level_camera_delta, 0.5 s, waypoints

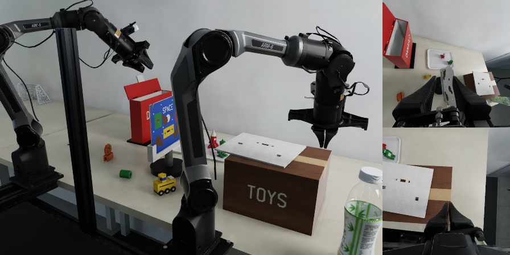R 319 273 723, 19 91 37, 89 0 -45, 4. L -152 142 1077, 61 67 41, 76 -35 -56, 39. Camera 491, 0 31 95, 100 0 0

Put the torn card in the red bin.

R500500500500500500499 L546563400525504523501
